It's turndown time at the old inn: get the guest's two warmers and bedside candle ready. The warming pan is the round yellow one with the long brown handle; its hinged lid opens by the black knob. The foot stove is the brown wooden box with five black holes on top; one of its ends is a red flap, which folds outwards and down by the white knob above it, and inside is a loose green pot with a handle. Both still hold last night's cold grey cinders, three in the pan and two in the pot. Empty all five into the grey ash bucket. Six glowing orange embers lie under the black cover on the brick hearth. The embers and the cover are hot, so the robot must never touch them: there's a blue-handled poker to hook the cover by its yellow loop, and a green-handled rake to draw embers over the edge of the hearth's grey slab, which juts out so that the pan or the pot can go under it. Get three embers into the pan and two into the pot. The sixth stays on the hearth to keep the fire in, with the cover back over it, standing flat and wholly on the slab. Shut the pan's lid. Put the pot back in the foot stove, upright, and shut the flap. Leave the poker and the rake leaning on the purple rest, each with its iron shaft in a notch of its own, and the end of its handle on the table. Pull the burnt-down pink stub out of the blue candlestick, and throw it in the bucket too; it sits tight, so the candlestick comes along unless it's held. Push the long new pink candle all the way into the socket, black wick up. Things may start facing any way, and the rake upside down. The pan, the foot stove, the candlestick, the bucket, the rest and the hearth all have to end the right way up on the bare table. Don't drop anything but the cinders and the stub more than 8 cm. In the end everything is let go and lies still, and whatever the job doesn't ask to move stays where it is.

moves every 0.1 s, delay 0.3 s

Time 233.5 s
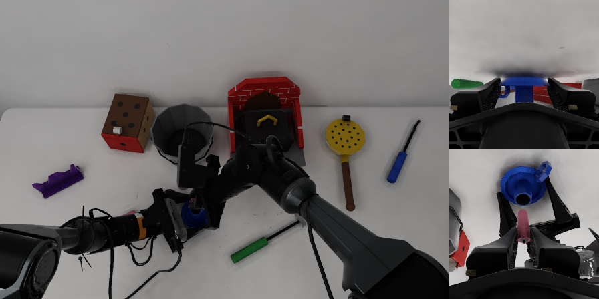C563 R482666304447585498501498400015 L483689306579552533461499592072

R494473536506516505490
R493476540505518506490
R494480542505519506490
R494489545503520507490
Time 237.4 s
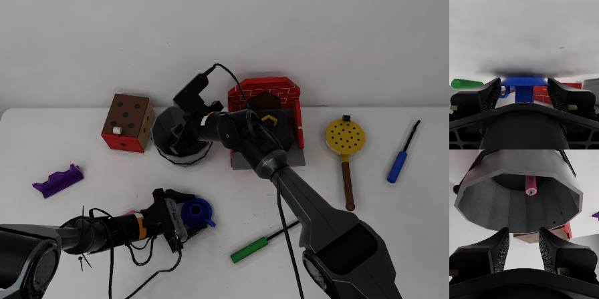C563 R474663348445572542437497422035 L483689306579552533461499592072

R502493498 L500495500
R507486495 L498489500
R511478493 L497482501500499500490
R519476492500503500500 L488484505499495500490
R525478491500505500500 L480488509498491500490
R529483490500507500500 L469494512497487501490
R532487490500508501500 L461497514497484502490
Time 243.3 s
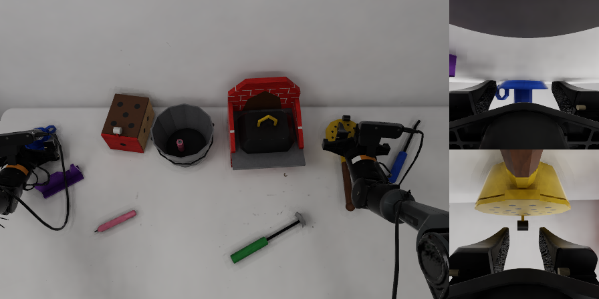C563 R575675355508544589400499510035 L375690354489549586401501486087

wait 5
L500496497
L501492495
L503481487
L505470480
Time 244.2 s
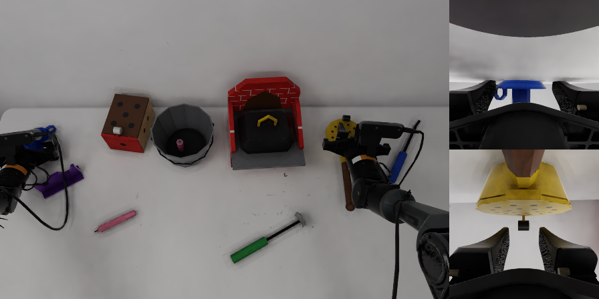C563 R575675355508544589400499510035 L375690354488550586401501486088

L511467475499497496460
L517469474497493493460
L524477474495489488461
L528482475494486485480
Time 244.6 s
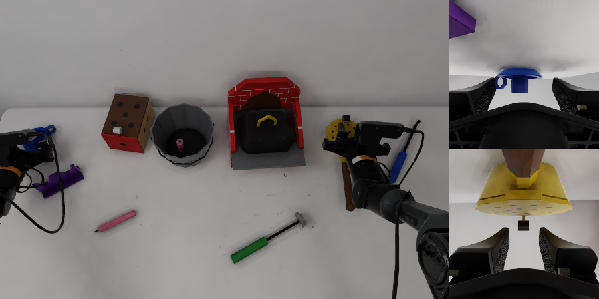C563 R575675355508544589400499510035 L375682349486551585401502483074

L531486476494484483492
L531488476494484482500
L530489475495484481500
L529491475495484481500
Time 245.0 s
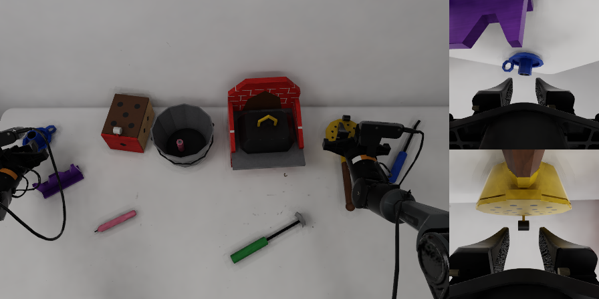C563 R575675355508544589400499510035 L381675340481558579407514467034

L529493476495485481500
L529494476495485481500
L528496476495486480500
L528497476495486480500
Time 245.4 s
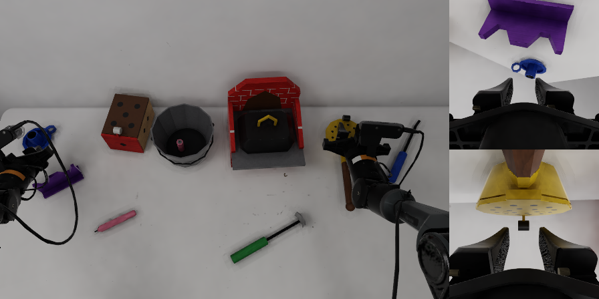C563 R575675355508544589400499510035 L390671332479567571420529448034

L527499477494486480500
L526501477494486480500
L526503478494487479500
L526504478494487479500
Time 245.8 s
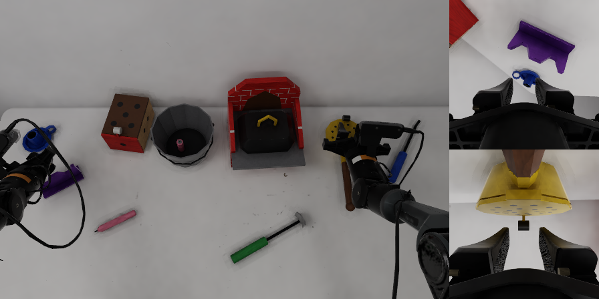C563 R575675355508544589400499510035 L398669325482575564438542433034

L526505478493488480500
L525505478492489481500
L524507479492489480500
L524508479492488480500
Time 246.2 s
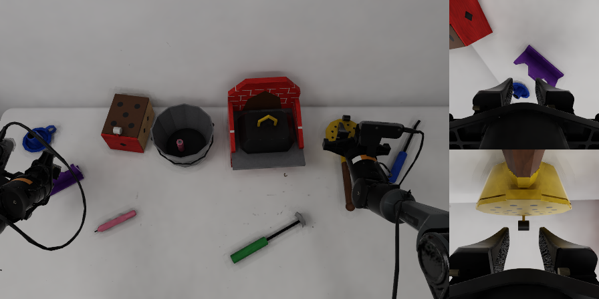C563 R575675355508544589400499510035 L406669318490582556462549422034

L524509479491488480500
L522509479491488480500
L521509480490488480500
L521510480490488481500
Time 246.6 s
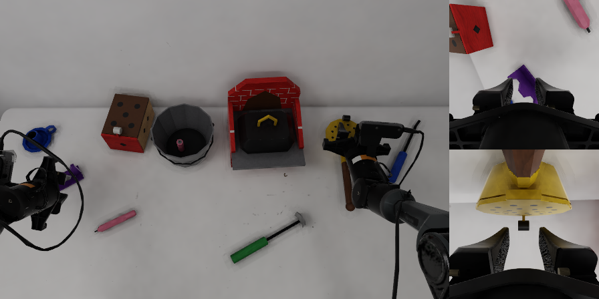C563 R575675355508544589400499510035 L413671312502588548485548413034

L520511480489487481500
L519512480489487481500
L518513480488487481500
L518515480487488481500
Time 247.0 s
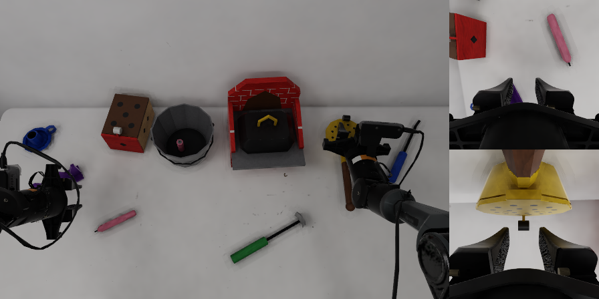C563 R575675355508544589400499510035 L420672307516590540507539408034

L517515481487489482500
L515514482488490483500
L513513484490492486500
L510512487491493489500
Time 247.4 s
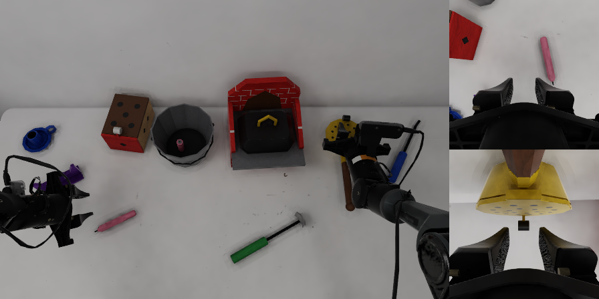C563 R575675355508544589400499510035 L426674303529590533528525407034

L509511488492494491500
L508510488492495492500
L508510488493495492500
L507509490494497494500
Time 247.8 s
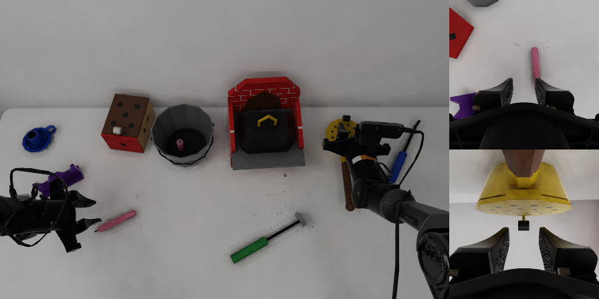C563 R575675355508544589400499510035 L429676300538588529539513409034

L506509490494497494500
L505508491494498495500
L504507492495498496500
L503506493497499498500
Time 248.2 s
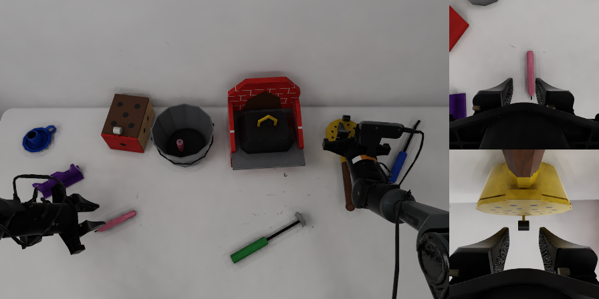C563 R575675355508544589400499510035 L431678299542587526544506410034

L502505494
L502505494
L501505494
L501504495
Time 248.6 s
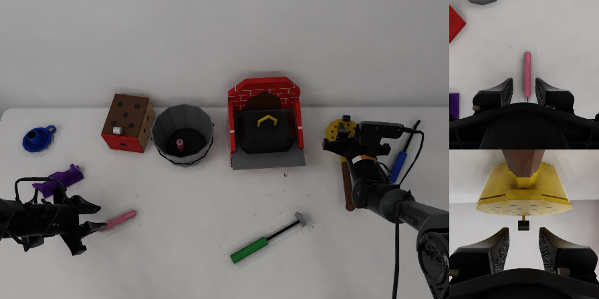C563 R575675355508544589400499510035 L431678298544586525546502411034

L500503497
L500502499
hold
hold
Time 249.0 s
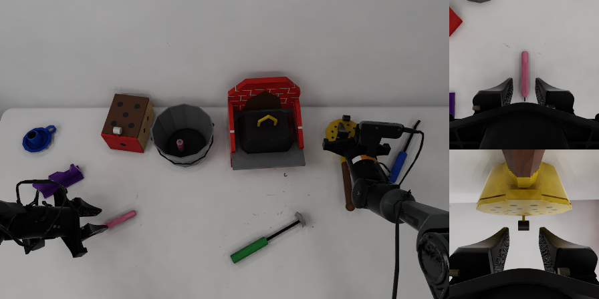C563 R575675355508544589400499510035 L432679296545586524546501411034

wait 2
L500503501
L501506501
L503514502
L504521503
L504523503
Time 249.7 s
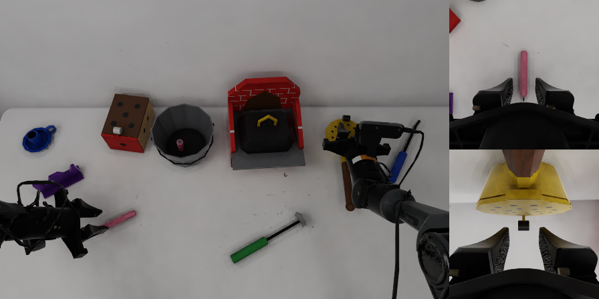C563 R575675355508544589400499510035 L432680296545586524546500411034

L506521503
L505514503
L504508503
L502504502
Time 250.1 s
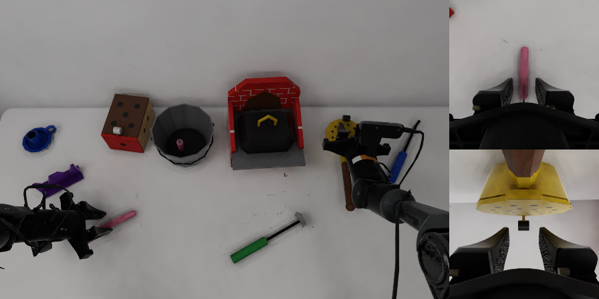C563 R575675355508544589400499510035 L433687297545586524547500412034

L502502501
hold
hold
L502500500500500500466
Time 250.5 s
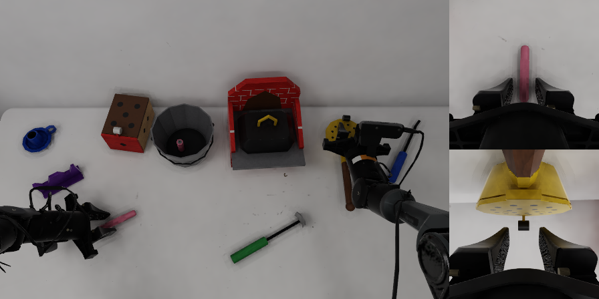C563 R575675355508544589400499510035 L433689297545586524547500412034

L502500500500500500466
L501500500500500500481
L501500500500500500488
L500500500500500500488
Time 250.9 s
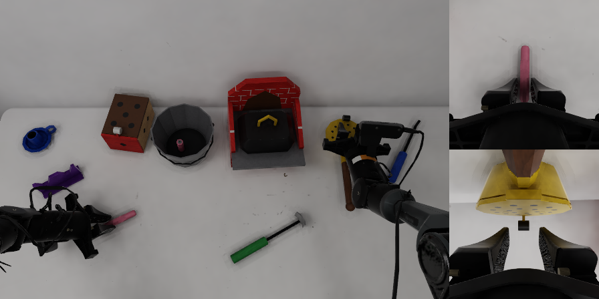C563 R575675355508544589400499510035 L433689297545586524547501412013

L500500500500500500488
L500495500
L500491500
L500478500
L501465500
L501466500
L501472502
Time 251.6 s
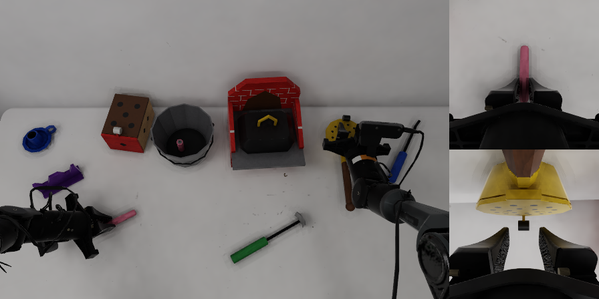C563 R575675355508544589400499510035 L433688297544586524548501412013

L500482502
L500488503
L499492503
L499493504
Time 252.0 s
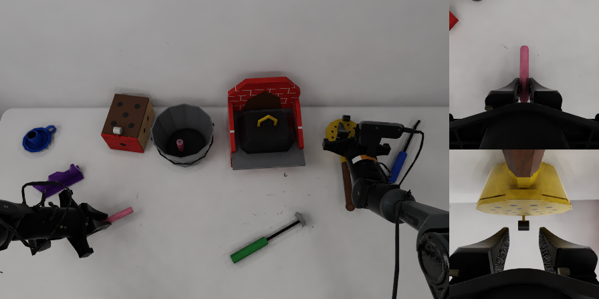C563 R575675355508544589400499510035 L434680297544586524547500412013

L499493504
L499493503
L499494502
L499496502
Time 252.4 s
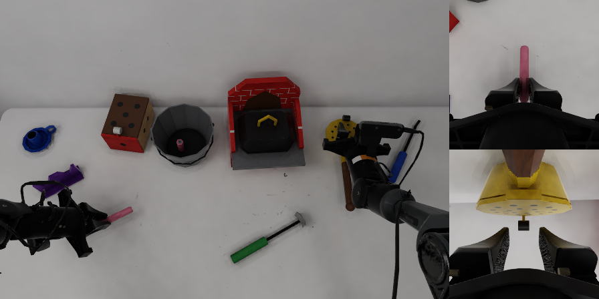C563 R575675355508544589400499510035 L434679297545586523547500412013

L499498501
hold
hold
hold
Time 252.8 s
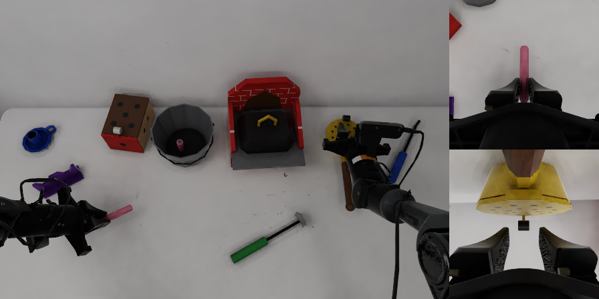C563 R575675355508544589400499510035 L434678298545586524546500411013

L498499502501501502490
L496498503502502503490
L488496509507505508490
L481493514511507512490
L475491520514509516490
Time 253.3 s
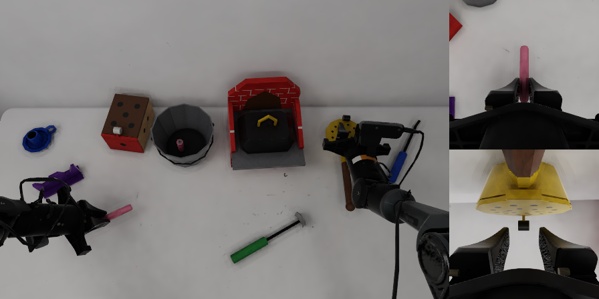C563 R575675355508544589400499510035 L434678298544586524545501411013

L471490523515510519490
L470489524515511520490
L469489523515511521490
L470488524515511521490
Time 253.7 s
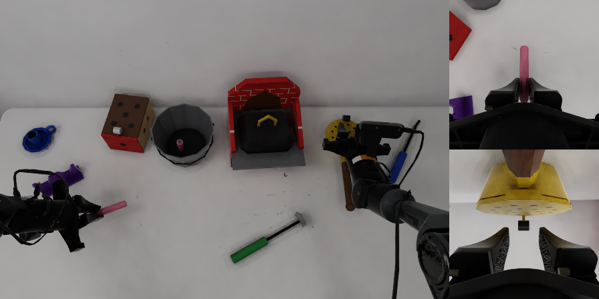C563 R575675355508544589400499510035 L429675302536588530536516408013

L469488524515511522490
L469487525514512522490
L469486525513512522490
L470486525512512523490
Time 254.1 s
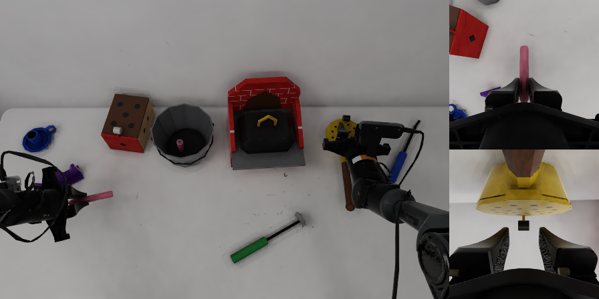C563 R575675355508544589400499510035 L420672308522589539519536409013

L470487525512512523490
L470488525511512523490
L471488526510513524490
L471490526509512524490
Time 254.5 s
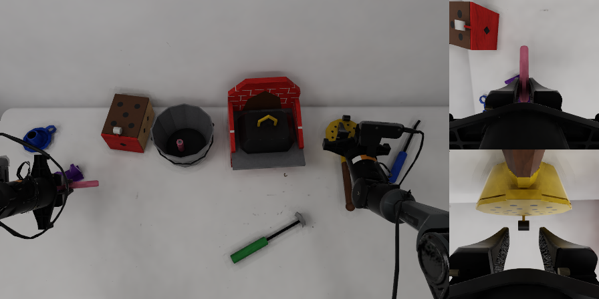C563 R575675355508544589400499510035 L412669315509587548497549413013

L471491525509512524490
L472492525508513524490
L473492525508513524490
L473492526507513525490
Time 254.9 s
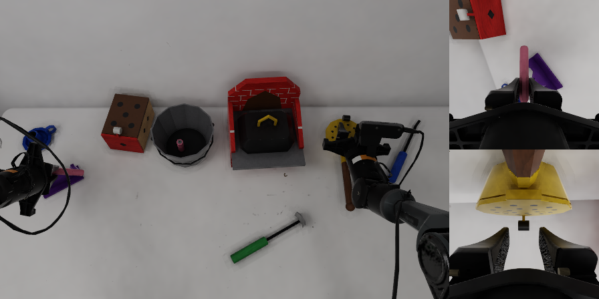C563 R575675355508544589400499510035 L404665322497583556473553420013

L473493526507512525490
L473494526506512525490
L473494526506512525490
L474495525505513525490
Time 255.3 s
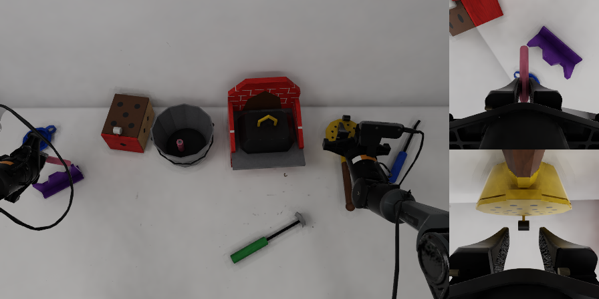C563 R575675355508544589400499510035 L396664330487577563449549429013

L475495525505513525490
L475496525505513525490
L476497526505513525490
L477498525505512524490
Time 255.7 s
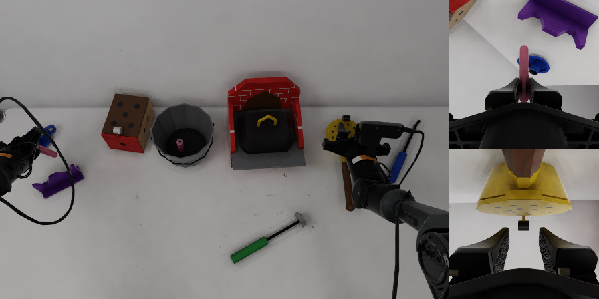C563 R575675355508544589400499510035 L389663337478570568429537440013

L480499523504511522490
L483498519504509518490
L486498516504507516490
L488498513504506513490
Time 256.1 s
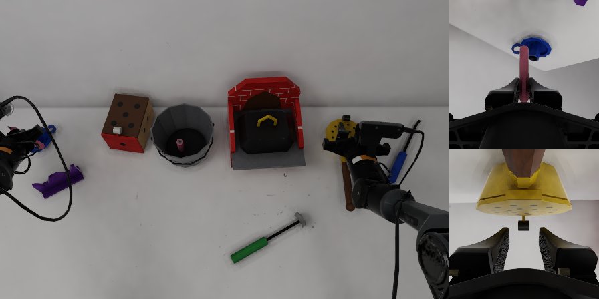C563 R575675355508544589400499510035 L382664344472562573415520451013

L489498512503505512490
L490498511503504510490
L490498511503504510490
L492497509503503507490
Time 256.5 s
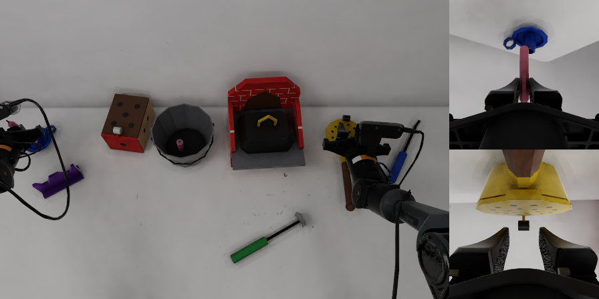C563 R575675355508544589400499510035 L379665347470558576410509458013

L493497508503503507490
L493497508503503507490
L494497507503502506490
L496497506503502504490
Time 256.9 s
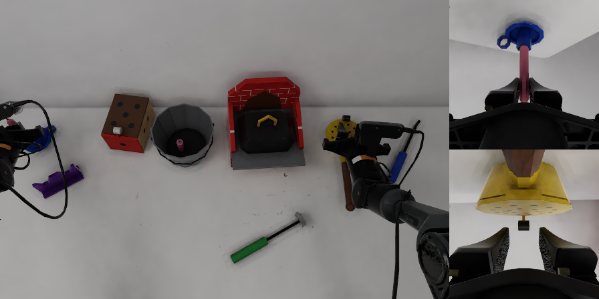C563 R575675355508544589400499510035 L377666349469555577408503461013

L497496504503501503490
L497496504503500502490
L497496504503500502490
L497496504503500502490
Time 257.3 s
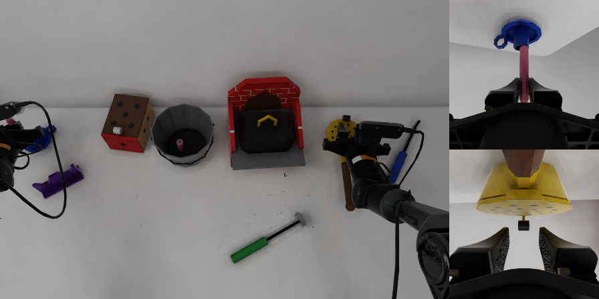C563 R575675355508544589400499510035 L376666350469554578407499464014

L498496503503500501490
L498498502
hold
hold
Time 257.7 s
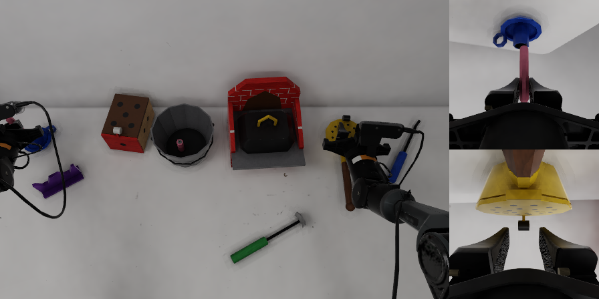C563 R575675355508544589400499510035 L375665351469552579407498464014

hold
hold
hold
hold
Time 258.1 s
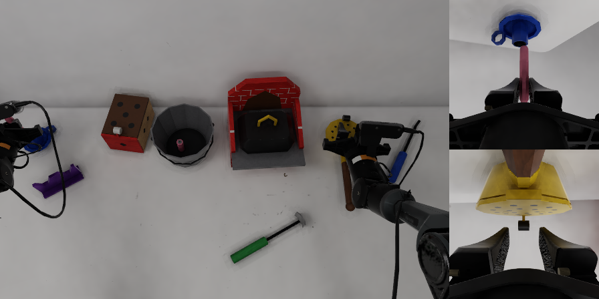C563 R575675355508544589400499510035 L375665351468552580407499464014

L501500501
L502501502
L504502503
L505503503500500501490
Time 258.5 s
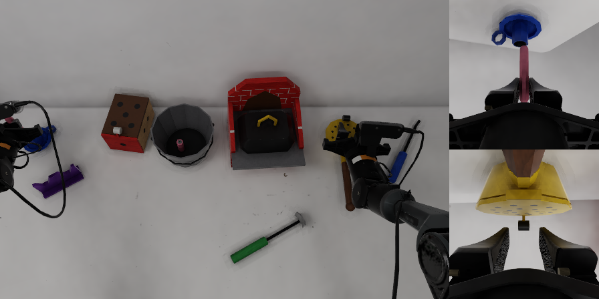C563 R575675355508544589400499510035 L375665351468551580407499464014

L505504503
L505506503
L506507503501501501490
L505509502
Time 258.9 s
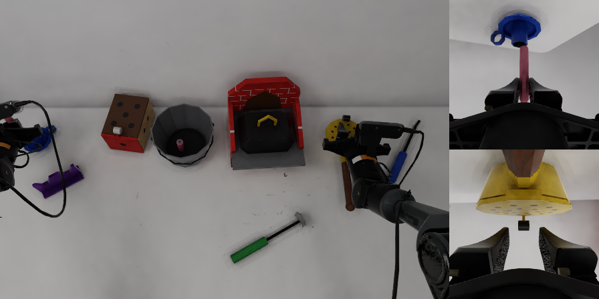C563 R575675355508544589400499510035 L375666351467551579407499463014

L504511501
L505514500
L505517499
L506520497497501499490
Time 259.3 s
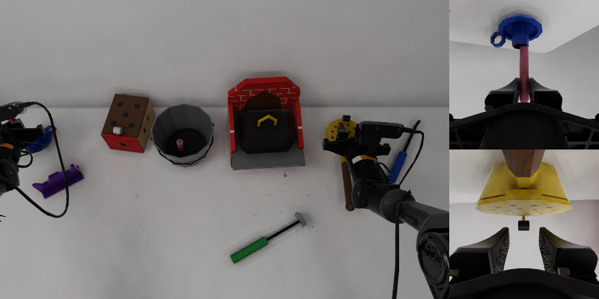C563 R575675355508544589400499510035 L375667352467549581407498463014

L506522496496501498490
L506525496495501498490
L507527495495501498490
L506528494494500498490
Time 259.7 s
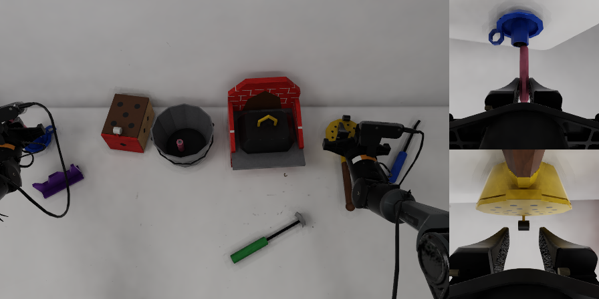C563 R575675355508544589400499510035 L374667353466546582407498463014

L507529493493500498490
L507529493493501497490
L507529493492501497490
L507529492492501497490
